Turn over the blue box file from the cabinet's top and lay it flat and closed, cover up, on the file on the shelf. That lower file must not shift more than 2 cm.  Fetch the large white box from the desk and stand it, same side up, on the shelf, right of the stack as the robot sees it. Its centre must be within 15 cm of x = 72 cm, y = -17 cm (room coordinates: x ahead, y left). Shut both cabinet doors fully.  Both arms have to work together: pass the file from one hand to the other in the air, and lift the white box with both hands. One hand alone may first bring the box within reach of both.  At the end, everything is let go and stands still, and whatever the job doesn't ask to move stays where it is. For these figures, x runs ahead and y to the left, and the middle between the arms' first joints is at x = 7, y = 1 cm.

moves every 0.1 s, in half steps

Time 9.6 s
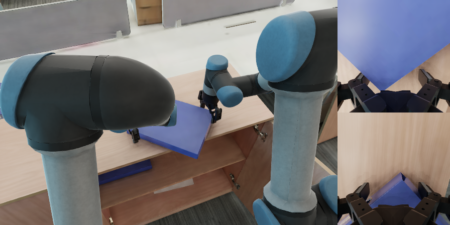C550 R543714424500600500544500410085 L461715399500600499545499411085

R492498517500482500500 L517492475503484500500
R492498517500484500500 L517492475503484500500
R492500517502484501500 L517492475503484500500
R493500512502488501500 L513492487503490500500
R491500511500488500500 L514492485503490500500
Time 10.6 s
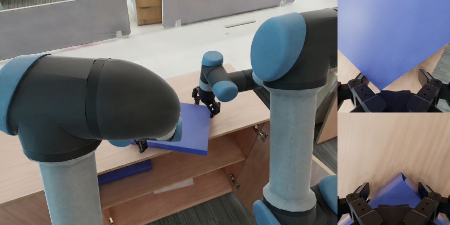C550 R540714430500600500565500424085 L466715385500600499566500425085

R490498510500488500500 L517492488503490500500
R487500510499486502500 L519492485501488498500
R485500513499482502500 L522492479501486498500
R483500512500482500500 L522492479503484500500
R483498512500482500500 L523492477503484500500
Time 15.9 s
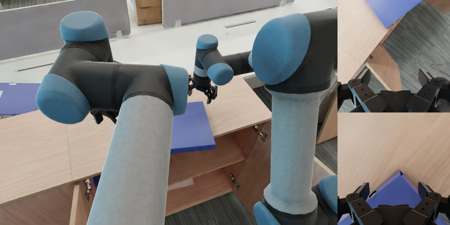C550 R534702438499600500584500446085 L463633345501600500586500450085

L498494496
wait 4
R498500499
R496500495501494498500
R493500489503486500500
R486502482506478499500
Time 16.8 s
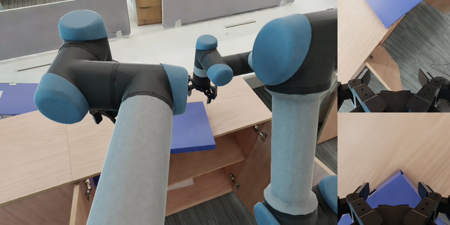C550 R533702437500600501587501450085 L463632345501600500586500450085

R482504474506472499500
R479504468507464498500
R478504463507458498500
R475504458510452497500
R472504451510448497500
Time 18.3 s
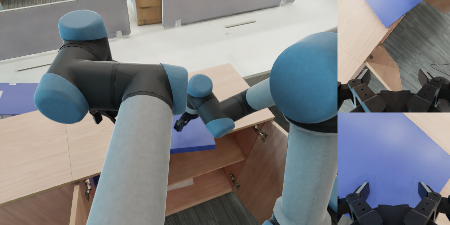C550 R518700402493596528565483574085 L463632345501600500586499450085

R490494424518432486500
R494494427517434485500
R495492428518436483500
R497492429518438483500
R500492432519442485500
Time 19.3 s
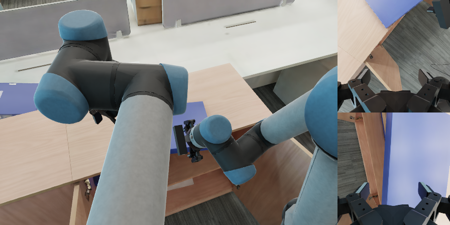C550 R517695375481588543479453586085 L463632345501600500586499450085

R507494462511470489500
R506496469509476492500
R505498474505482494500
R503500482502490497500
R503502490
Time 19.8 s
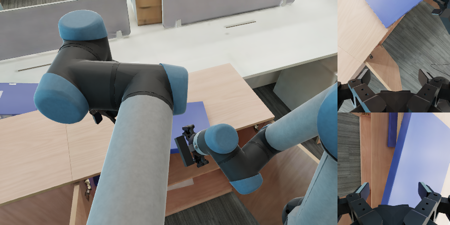C550 R518694370479587545464450579085 L463632345501600500586499450085

R502504494
R502504494
R502504494
R502504494
R502506494
R502506494
R501504496
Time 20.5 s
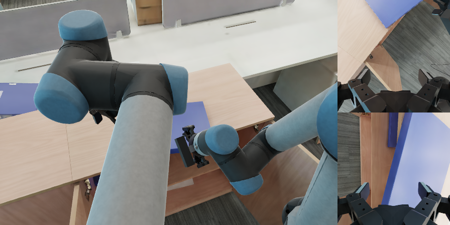C550 R518694370479587545464450579085 L463632345501600500586499450085

R501504496
R502504497
R502502497
R502502497
R501502498
R501504498
R501504498
R501504498
R502504497
R500512500514500505500
R498520503527500511500
R498528506536500515500
R498528506536500515500
R499528504536500515500
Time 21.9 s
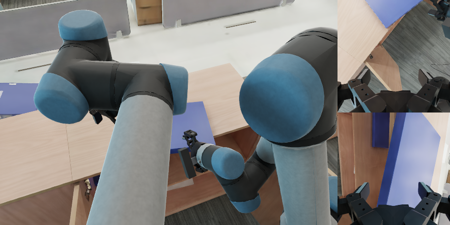C550 R517698371471571564470430565085 L463632345501600500586499450085

R498528503536500515500
R499526504535500517500
R498526506535500517500
R498526506536500515500
R496528505536500515500
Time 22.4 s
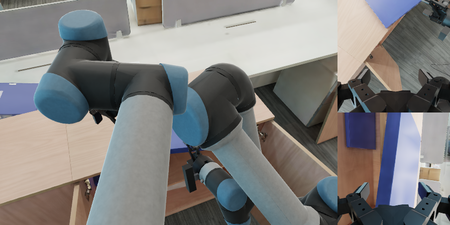C550 R516703373463545581482411541085 L463632345501600500586499450085

R496526505536500515500
R498526503536498515500
R499518502523498510500
R499518502521500509500
R498516503521500509500
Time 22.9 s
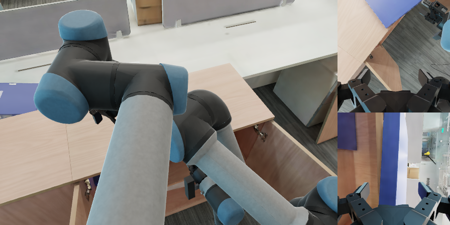C550 R516707374459521589491402519085 L463632345501600500586499450085

R500518503523500510500
R501512506515500507487
R499508512509502505487
R499506514506502502488
R500506513504502501500
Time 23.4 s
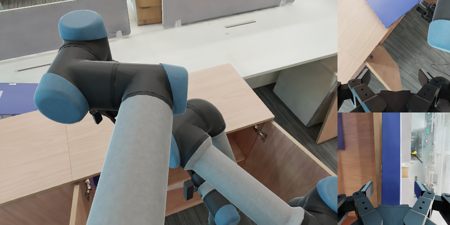C550 R515709376459510591496400509072 L463632345501600500586499450085

R501504511504502501500
R501504511504502501500
R501504511504502501500
R500506510504500501500
R499506507
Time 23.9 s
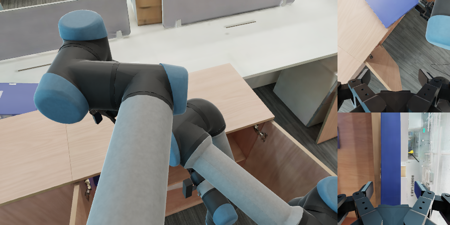C550 R515709379459506591497400505072 L463632345501600500586499450085

R501506508503500502500
R502504507
R501504506
R501504506503502500500
R501504506
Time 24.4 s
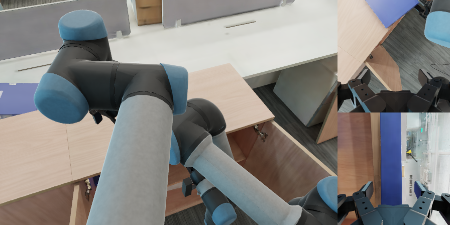C550 R515710380460503591498400503072 L463632345501600500586499450085

R501504506
R500504503502500501500
R499504504
R501504506
R501504506502500501500
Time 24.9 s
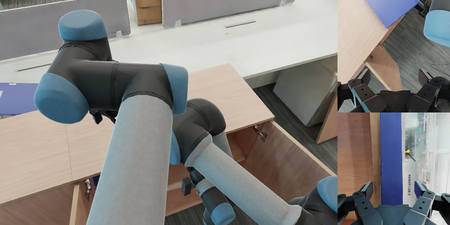C550 R515710381460502592499400502072 L463632345501600500586499450085

R501504506
R501504506503502500500
R502504504
R502504501
hold
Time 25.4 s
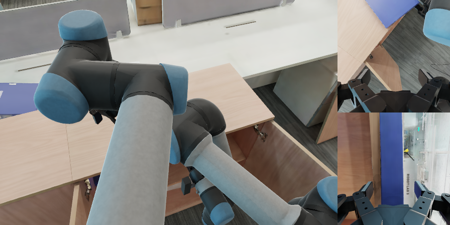C550 R515710382461500592500400500072 L463632345501600500586499450085

hold
hold
hold
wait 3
R500502500500500500483
R500504500500500500483
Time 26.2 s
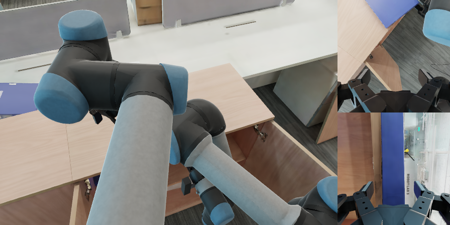C550 R515710382461501592499400500063 L463632345501600500586499450085

R500504500500500500460
R500502500500500500460
R500500500500500500460
R500500500500500500462
R500502500500500500463
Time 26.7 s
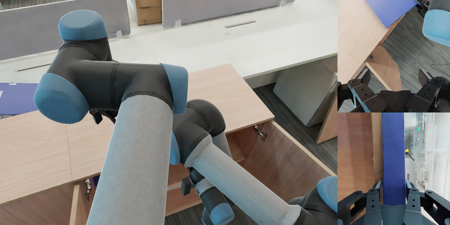C550 R515711382461500592499400500037 L463632345501600500586499450085

R500502500500500500463
R500500500500500500463
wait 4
R500488500 L505500504500490500500
R500476500 L508498506498480499500
R500466500 L511496509498472499500
R499472502 L511496506498478499500
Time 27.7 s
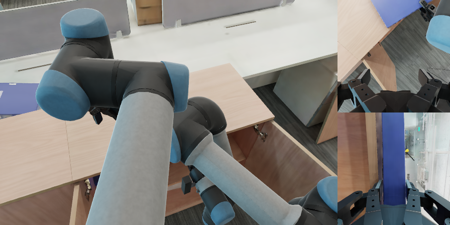C550 R515708382461501592499400500037 L464632345501600499591499459085

R499470502502498501490 L512496507498480499500
R499466502500496503490 L514496508497478498500
R499460502 L515494509497474498500
R499466502502498501490 L512494507498480499500
R502468501500496500490 L512494507498480499500
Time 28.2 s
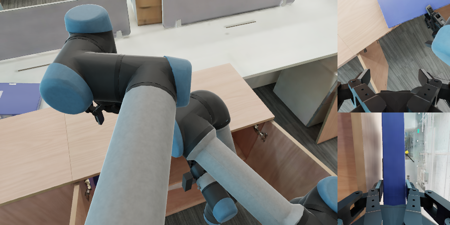C550 R514702382459501591500400501037 L466631347502600498597497476085

R502466501497496500490 L514494508498478499500
R502460501494496501490 L515494509497474498500
R499466502 L514494508498480499500
R502468501494496501490 L514496508497480498500
R502468501490496500490 L514496508498478499500
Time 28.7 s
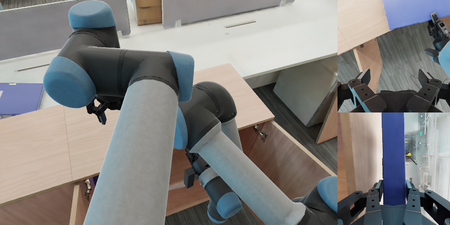C550 R514696382456504590499400504037 L468631348504600497600496493085

R503462500486496499490 L515494509498476496500
R503468500488496499490 L512494507500480497500
R503468500487496500490 L514494508500480497500
R504466498486496499490 L512494507498478499500
R504460498483498499490 L514494511498474499500
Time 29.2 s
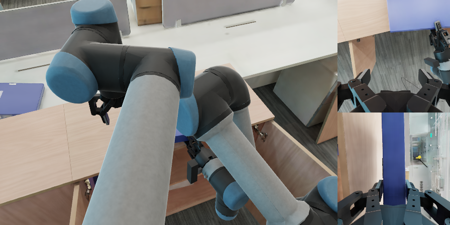C550 R515690381453515587497401516037 L471630350507600496599494512085

R504468498486498499490 L513494510498480499500
R503468500487498500490 L514494508498480499500
R503466500486496499490 L514494508497478498500
R504462498483496499490 L515494509497474498500
R504468498486498499490 L514496508500480497500
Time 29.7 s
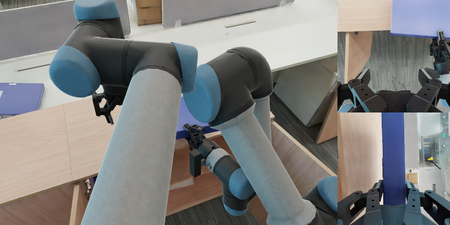C550 R515682381451529582494405530037 L473629352509600495594493532085

R504468498487498500490 L514494508500480497500
R503466500486498499490 L514494508498478499500
R504462498483496499490 L515494509497474498500
R502468497486498499490 L512496507498480499500
R504470498486498499490 L514496508500480497500
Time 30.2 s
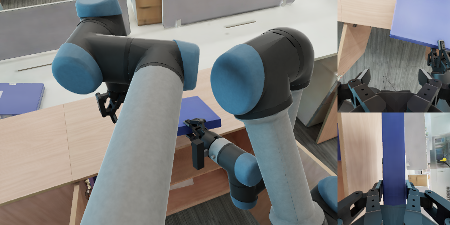C550 R516677380450539577491409540037 L476628353511599496588492547085

R504468498484496498490 L514494508498476499500
R504462498481496498490 L517494511497472498500
R502470497487498500490 L511494509498480499500
R502470497487498500490 L514494508500480497500
R504470498484496498490 L514494508500478497500
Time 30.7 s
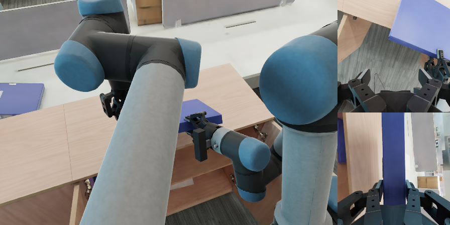C550 R516671379449551569488416553037 L478628355513599496577492564085

R504462498480496497490 L517494511497472498500
R504474498487498500490 L511494509498482499500
R503472500487498500490 L514494508498480499500
R503470500483496499490 L515494509500476497500
R503460500480496497490 L519494512498470496500
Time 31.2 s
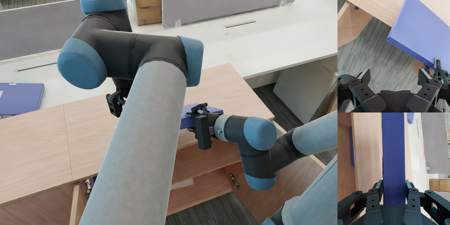C550 R517666379448561561485424563037 L480627356515599497564493576085

R502462497478496498490 L519492512498470496500
R501462498477496497490 L519492512497470498500
R503464500478496498490 L517492511498472499500
R503462500477496497490 L519494512498470499500
R503462500477496497490 L519494512498468496500
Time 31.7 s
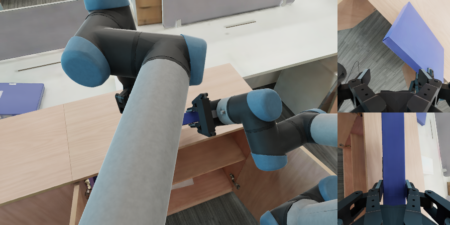C550 R517659377449574544480440577037 L484626359517598499541493591085

R502464501480496497490 L517494511498470496500
R502466501477494497490 L517494511497470498500
R503466500474494498490 L519492512497468498500
R503466500478496498490 L519492512498472499500
R503468500480496497490 L517494511500474497500
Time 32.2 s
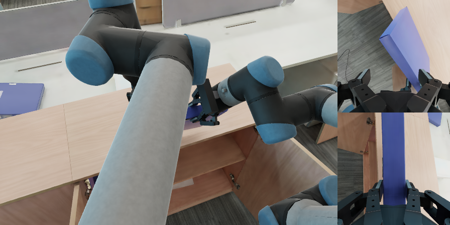C550 R518653376449582527475456586036 L487625361519598501520495598085

R500468500480496497490 L517494511498474499500
R500466500477496497490 L515494509497472498500
R502478501488498499490 L512494507498482499500
R503480502488498499490 L511496506500484497500
R502480501488498499490 L512496507500484497500
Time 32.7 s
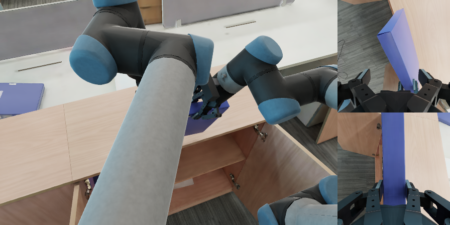C550 R518648375451587512471471591036 L490624362520598503500497600085

R502476501484498498490 L512496507498480499500
R502480501486498499490 L512496507498482499500
R500484503488498499490 L511496506500486500500
R500484503490498500490 L511494506501488498500
R500484503491498498490 L509496505500488500500
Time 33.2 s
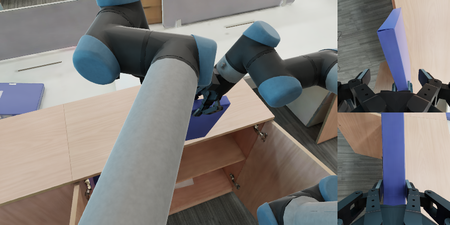C550 R519645375453588501469482593036 L491623364521598505487498599085

R500484503490498500490 L509496505498486499500
R500486503491498498490 L509496505498488499500
R500486503493498499490 L509496505501490498500
R500486503493498499490 L509496505501492498500
R499488502493500499490 L508498503500492500500
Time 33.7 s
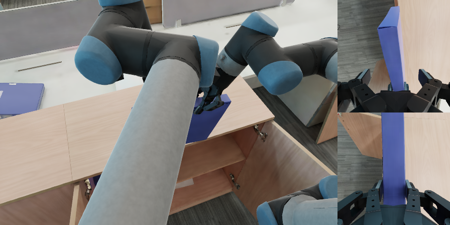C550 R519642375454589494467490594036 L493623364521598506478498598085

R500490503493500499490 L506498502498492499500
R500490503 L506498502500494500500
R500490503497498500490 L505496504500494500500
R499490502497500500490 L505498504
R500490503496500499490 L505498504500494500500
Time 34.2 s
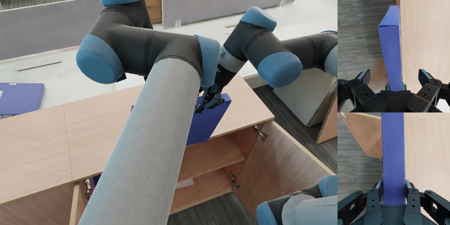C550 R519641374455589490466494594036 L493623365521598507473499596085

R500490503494500501490 L506498502501494498500
R499490504 L506498502498494499500
R499490504496500499490 L506498502498494499500
R500490503496500499490 L506498502
R500492503 L506498502500494500500
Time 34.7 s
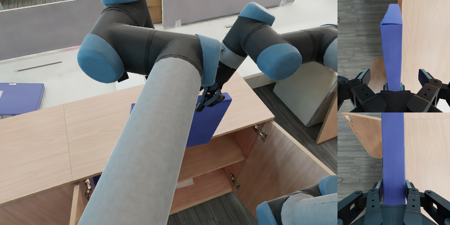C550 R519640374456588485466498594036 L494622366521598507468500595085

R499492502496498502490 L506498502500494500500
R500492503 L506498502
R500492503 L504498501
R499494504
R499496504
R499496504
R500496503
R500496503
R500496503
R500496503
R500496503
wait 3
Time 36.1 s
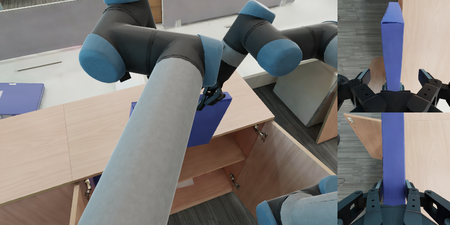C550 R519639374455588483465500594036 L495622366521598507466500594085

L512526504
L533576510499498504500
L540594511499498507500
L525562507498500506500
L506520502
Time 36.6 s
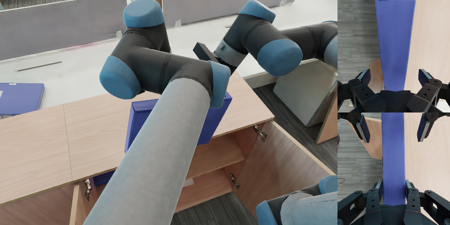C550 R519639374455588484465500594036 L500634367518598508466499594085

L500504500
hold
hold
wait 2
L498502499500500500460
L498502499500498500460
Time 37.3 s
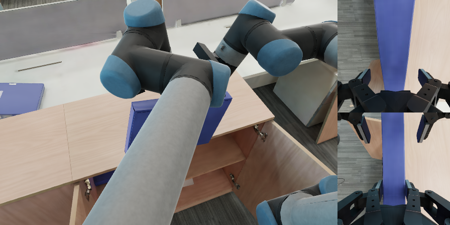C550 R519639374455588484465500594037 L500634367518598507466499594076

L500502500500498500460
L500500500500500500460
L500500500500500500460
L500500500500500500460
L500500500500500500463
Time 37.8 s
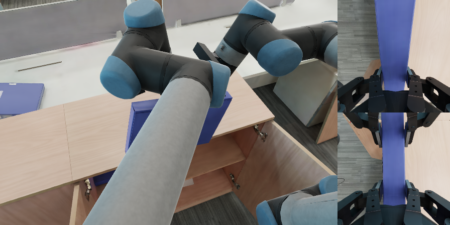C550 R519639375455588484465499594037 L500635367518598507465499594037

L500500500500500500463
L500500500500500500463
hold
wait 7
R498500499498500499540
R498498499498500499540
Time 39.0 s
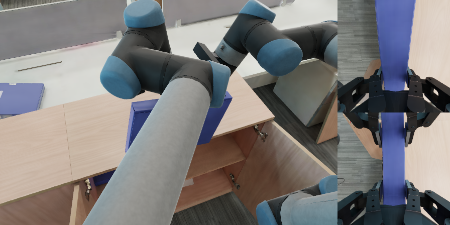C550 R519639375455588484465500594041 L500635367518598507465499594037

R498486499498500499540
R500476500500500500540
R500470500500500500527
R500472500500500500514
R500484500
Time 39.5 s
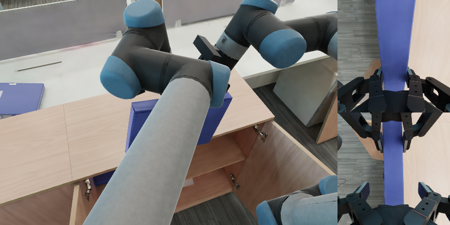C550 R519634375455588483466500594085 L500635367518598507465499594037

R501494498
hold
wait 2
R507496511502500494500
R521476539509500482500
R541448575517500468500
